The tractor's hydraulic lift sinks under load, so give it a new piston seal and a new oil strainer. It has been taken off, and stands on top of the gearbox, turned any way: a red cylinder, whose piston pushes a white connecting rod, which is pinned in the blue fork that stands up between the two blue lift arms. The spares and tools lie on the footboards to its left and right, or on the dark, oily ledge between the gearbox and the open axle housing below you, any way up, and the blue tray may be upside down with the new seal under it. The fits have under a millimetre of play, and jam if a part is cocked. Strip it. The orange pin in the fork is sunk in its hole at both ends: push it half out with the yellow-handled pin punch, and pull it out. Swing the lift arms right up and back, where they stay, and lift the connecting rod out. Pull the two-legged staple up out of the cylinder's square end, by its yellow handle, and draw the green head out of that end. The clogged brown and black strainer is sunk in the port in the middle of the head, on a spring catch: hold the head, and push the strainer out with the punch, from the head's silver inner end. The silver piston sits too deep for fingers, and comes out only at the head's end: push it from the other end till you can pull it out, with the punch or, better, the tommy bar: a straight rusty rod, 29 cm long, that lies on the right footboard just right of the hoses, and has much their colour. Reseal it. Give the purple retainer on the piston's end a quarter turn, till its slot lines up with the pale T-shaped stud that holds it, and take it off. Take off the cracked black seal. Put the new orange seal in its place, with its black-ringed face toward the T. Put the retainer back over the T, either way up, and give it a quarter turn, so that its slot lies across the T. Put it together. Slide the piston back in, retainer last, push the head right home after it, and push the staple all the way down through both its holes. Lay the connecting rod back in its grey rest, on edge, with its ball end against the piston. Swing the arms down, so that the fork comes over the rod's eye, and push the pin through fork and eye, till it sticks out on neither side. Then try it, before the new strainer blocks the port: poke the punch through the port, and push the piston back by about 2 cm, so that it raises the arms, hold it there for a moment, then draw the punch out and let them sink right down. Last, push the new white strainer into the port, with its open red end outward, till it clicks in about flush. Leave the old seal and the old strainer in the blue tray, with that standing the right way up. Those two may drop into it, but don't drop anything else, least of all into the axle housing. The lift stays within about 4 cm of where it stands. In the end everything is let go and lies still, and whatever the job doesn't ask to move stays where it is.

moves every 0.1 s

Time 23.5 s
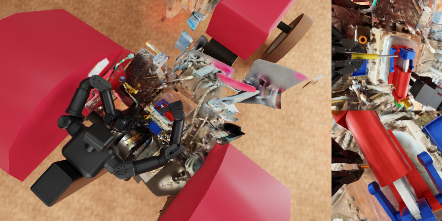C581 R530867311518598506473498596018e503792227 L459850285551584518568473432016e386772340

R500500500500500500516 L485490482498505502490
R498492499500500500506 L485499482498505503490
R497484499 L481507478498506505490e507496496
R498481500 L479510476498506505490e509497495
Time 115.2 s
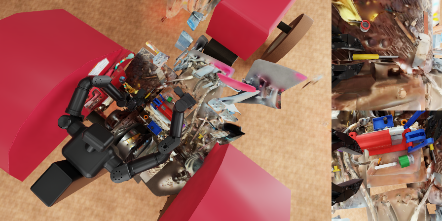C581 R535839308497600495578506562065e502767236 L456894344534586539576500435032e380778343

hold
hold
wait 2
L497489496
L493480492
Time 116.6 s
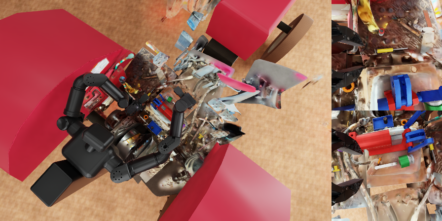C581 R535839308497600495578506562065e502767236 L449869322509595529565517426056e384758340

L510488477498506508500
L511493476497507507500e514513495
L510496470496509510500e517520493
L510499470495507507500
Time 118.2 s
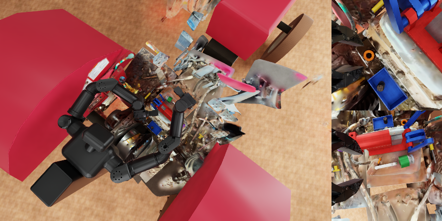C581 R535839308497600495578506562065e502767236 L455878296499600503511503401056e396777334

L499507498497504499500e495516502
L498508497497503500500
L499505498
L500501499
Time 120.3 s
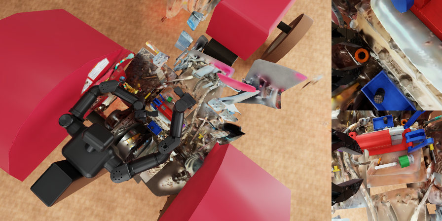C581 R535839308497600495578506562065e502767236 L454893296500600500507500400044e394791332

L500501500500500500478
L500500500500500500490
L500500500500500500490
L500500500500500500490
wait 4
R498497495503497506492 L500486500
R497494490506494512492 L500472500
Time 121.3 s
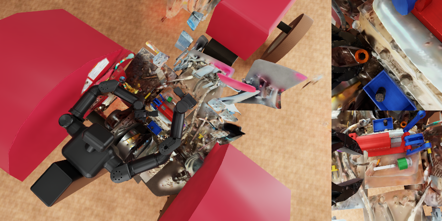C581 R534838307491600497575509565062e503767233 L454890296499600499508500400038e394790333

R501493485508495513493 L510466497497499494490
R501495487509495512500 L518468493494497490490
R499496490507496509500 L516475493494497491490
R500496490506497508500 L517475494493497491490
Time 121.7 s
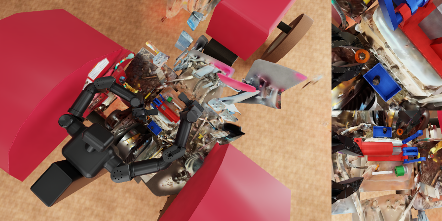C581 R534835303476597507568512572058e507768224 L460878293510599492510491401038e389786337

R498495490508497509500 L520472492492497491490
R501496489508498509500 L519473494493497491490
R501497489508498508500 L520473493492498492490
R499496490509498508500 L522472494491499492490
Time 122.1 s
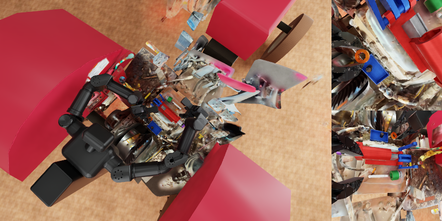C581 R533833300465593515564512576058e509770218 L466869290521596482512480403038e386785339

R500496489509499508500 L522473496492498492490
R500496490509499508500 L523473497492498492490
R500496490510499507500e503503481 L524473496490498492490e498489503
R501497489510499507500e502503481 L524474497491498493490e499488502
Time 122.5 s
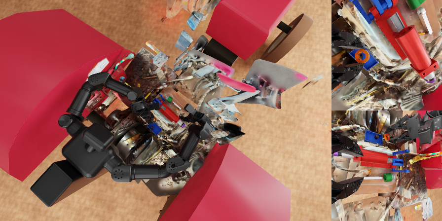C581 R532830296453584528560507579058e511773210 L477857286533589468510463408038e385783340

R502498487509500506500 L524474502493498493490
R501498489510500506500 L526473498491498492490
R500497490510500506500 L526474498491498492490
R500496490510500506500 L525475499491497493490
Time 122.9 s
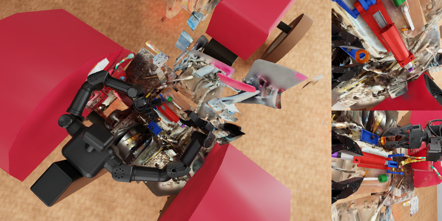C581 R532829293446575539559500581058e511776203 L487846286543580459508451413038e385781340

R501496490511500506500 L526475499491497493490
R502497490510501505500 L527475499491498493490
R501498490510501505500 L527475500491498492490e505495498
R499496490511501505500 L527475500491497492490e504494498
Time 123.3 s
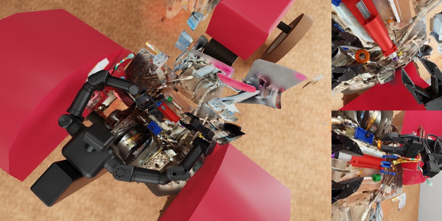C581 R531826290441563550559492580058e511779197 L498835285553569450505439421038e387781339

R500498489511502505500 L526476503493497493490
R500497489511501504500 L525476502492497493490
R499497490511501504500 L527473502492497492490
R500497491510502504500 L526476502492497492490
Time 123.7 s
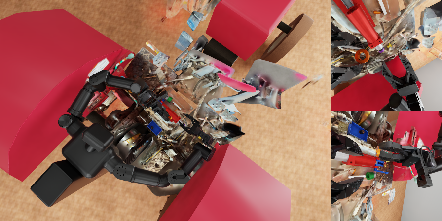C581 R531824286438550560561482577058e510783192 L508825286562557445501430429038e389780338

R500498489511503504500 L526476502491498492490
R499497490511502503500 L524478502491498493490
R498499491508502502500 L521481502493498494490
R499499495506501502500 L515487500495499495490
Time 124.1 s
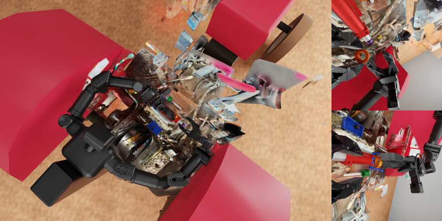C581 R530822283438538568564474573058e509786187 L517817287568544441495422437038e393781336

R498496492510502503500 L507494500497499498490e503495499
R497494490515503504500 L502499500e501494500
R498500491509503503500
R497502493507503502500
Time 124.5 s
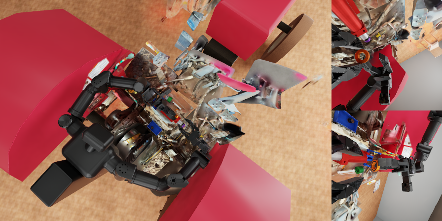C581 R529820281439524576567465565058e507789184 L518816287569542441495421438038e393780336

R496495494511503502500
R496497493510502502500
R498500496505501501500
R498499498504501502500
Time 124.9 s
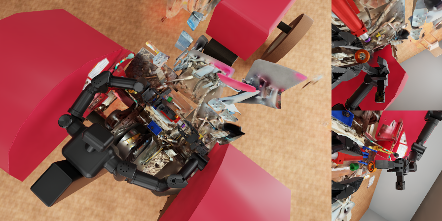C581 R528818279441514579570459559058e506792182 L518816287569542441495421438038e393780336

R497497500507502502500
R495499500508502502500
R494499500507502502500
R495499499505502502500
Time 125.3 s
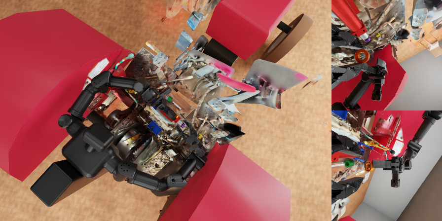C581 R527817279443505582572455553058e505794181 L518816287569542441495421438038e393780336

R497499499
hold
hold
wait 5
R496501507
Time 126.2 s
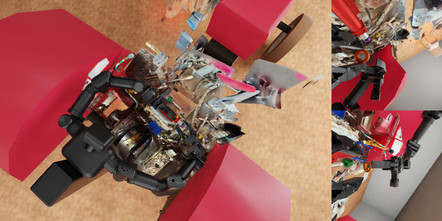C581 R526817279443503582573455552058e505794180 L518816287569542441495421438038e393780336

R491502515
R488502517499500500500
R489502515
R492501510498500500500
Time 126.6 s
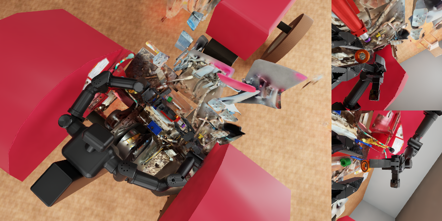C581 R522817285444503583574456551058e505794181 L518816287569542441495421438038e393780336

R495501506
R496501505
R496502506
R495502506
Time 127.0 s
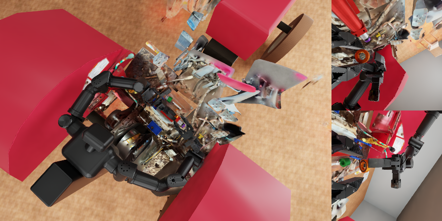C581 R521817287445504583574456551058e505793181 L518816287569542441495421438038e393780336

R495502506
R495502506
R495502506
R495501505499500500500
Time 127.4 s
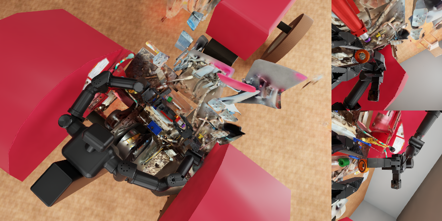C581 R520817290445504583574456551058e505794181 L518816287569542441495421438038e393780336

R496501504499500500470
R499501501499500499470
R500502500499500499477
R500501500500500500489
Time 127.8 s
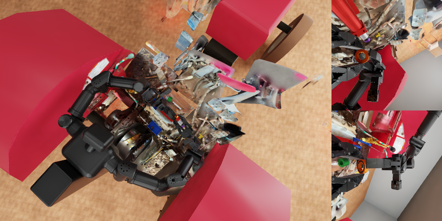C581 R519817290445505583574456551038e505793181 L518816287569542441495421438038e393780336

R500501500500500500490
R500501500500500500490
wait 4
L500500500500500500520
L500500500500500500520
L500500500500500500516
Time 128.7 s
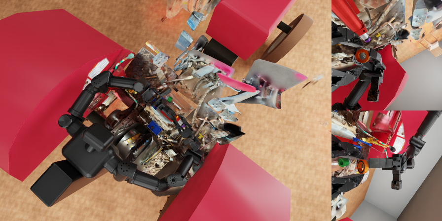C581 R519818290445505583574456551038e505793181 L518816287569542441495421438051e393780336

L500500500500500500506
hold
hold
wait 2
L492494507
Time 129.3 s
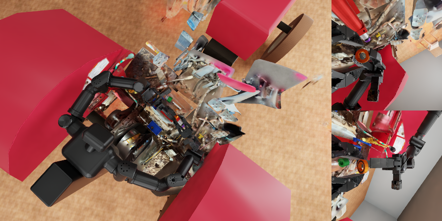C581 R519818290445505583574456551038e505793181 L517816287568542440495421439056e392779336

L483489515
L480485523
L480485523
R490503500495497495490 L496486526
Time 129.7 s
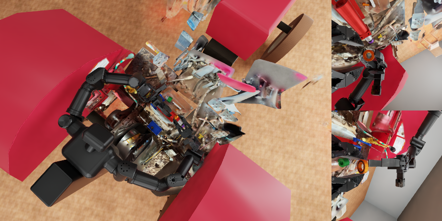C581 R518819290444507583573456553038e505793181 L510811294568542440495421439056e387777340

R481506500490494491490 L511487531
R487500499493496492490 L514491525e515482492
R488501500494497492490 L518500521e521485487
R484508500492496490490 L524507523
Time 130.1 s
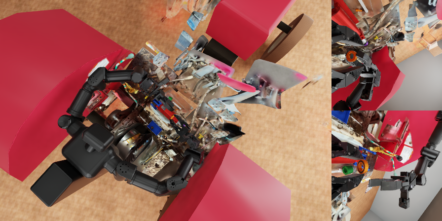C581 R512822290441524577563455563038e506787178 L516809303568541440495421439056e392772336

R485505501494496491490 L526509521
R484508501493496489490 L515505510
R480514501490495486490 L505502503
R479512502490494485490 L501500502
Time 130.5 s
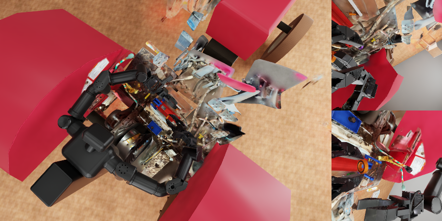C581 R504828291442545568551455573038e506783176 L521810307568542440495421439056e400770330

R479512503491494485490 L500500503
R479514503491494485490 L500500502
R478515502491494485490 L500501502
R477515501491494485490 L500501502
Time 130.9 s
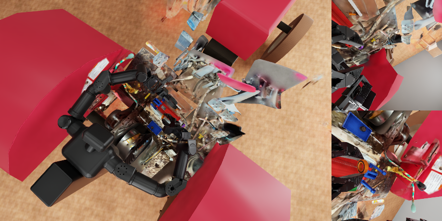C581 R496835291449566555535457583038e507780176 L521810307568542440495421439056e400770330

R477516500491493485490 L500501502
R476517501491493485490 L500501502
R476518501491493485490e503506512 L500501502
R475518500491492485490e503508515 L500501502
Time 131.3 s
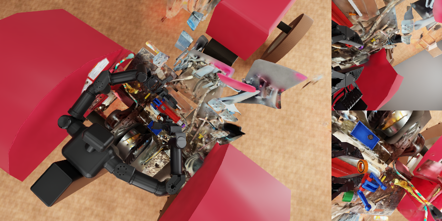C581 R488844291462583540517463591038e508781180 L521810307568542440495421439056e400770330

R474518501492492485490 L500501502
R475519500492492485490
R474519499491492485490
R475521499491492485490
